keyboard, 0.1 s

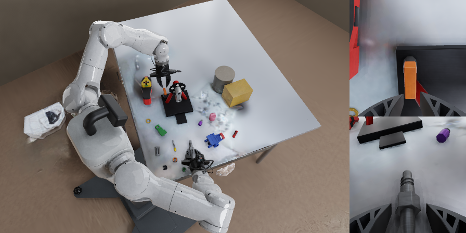R 93 1186 465, -15 43 89, 98 19 8, 37. L -62 1075 841, 5 98 -22, 97 0 23, 26. Camera 1199, 0 86 51, 100 0 0

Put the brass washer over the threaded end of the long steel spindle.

R> x37
